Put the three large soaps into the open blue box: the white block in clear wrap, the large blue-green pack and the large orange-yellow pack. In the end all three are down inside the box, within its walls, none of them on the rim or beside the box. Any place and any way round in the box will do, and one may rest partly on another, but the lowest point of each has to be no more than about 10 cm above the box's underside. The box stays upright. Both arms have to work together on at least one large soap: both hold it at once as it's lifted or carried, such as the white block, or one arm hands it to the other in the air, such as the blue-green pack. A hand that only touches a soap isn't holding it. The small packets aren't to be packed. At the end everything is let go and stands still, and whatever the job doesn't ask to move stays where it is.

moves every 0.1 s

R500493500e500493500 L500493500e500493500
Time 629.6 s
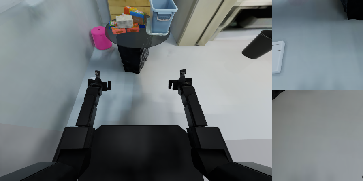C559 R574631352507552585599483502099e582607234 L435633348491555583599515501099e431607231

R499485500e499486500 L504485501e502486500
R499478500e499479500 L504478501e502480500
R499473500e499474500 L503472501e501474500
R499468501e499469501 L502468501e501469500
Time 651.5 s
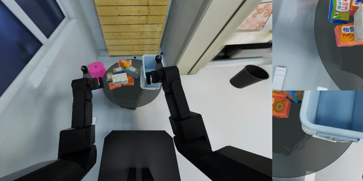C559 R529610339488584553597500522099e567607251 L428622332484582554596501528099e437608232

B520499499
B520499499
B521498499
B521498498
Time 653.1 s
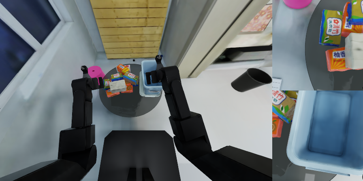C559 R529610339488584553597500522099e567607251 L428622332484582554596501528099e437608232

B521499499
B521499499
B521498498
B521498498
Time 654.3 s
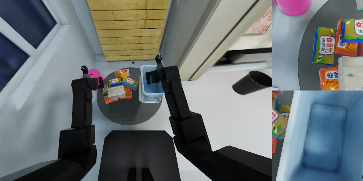C559 R529610339488584553597500522099e567607251 L428622332484582554596501528099e437608232

B521499498
B521499498
B521499499
B521499499
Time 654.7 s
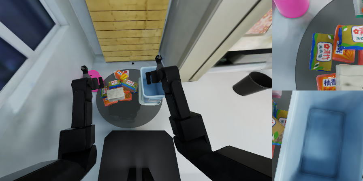C559 R529610339488584553597500522099e567607251 L428622332484582554596501528099e437608232

B521498499
B521498499
B521498499
B521499499
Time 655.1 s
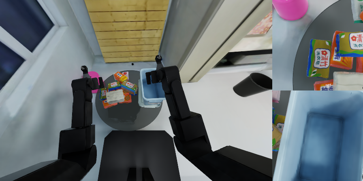C559 R529610339488584553597500522099e567607251 L428622332484582554596501528099e437608231

B520499498
B515499499
B510499499
B506499499
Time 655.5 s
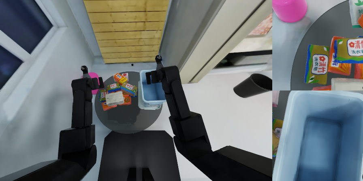C559 R529610339488584553597500522099e567607251 L428622332484582554596501528099e437608231

hold
hold
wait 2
R485505501497493498500
R471510503494486496500
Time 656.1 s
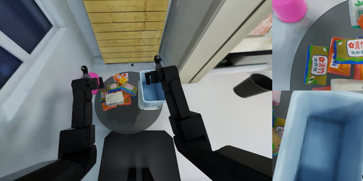C559 R526610339486585551596499528099e566607253 L428622332484582554596501528099e437608232

R476508504495489497500
R477510505495490497500
R468513503493486497500e502489525
R473510504494489497500e504489524
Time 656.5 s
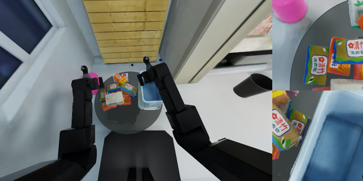C559 R514613340480589542589499545099e566604260 L428622332484582554596501528099e437608232

R477509506495489495500
R477515505493487495500
R481513503495490496500
R477511503495490496500e500486525
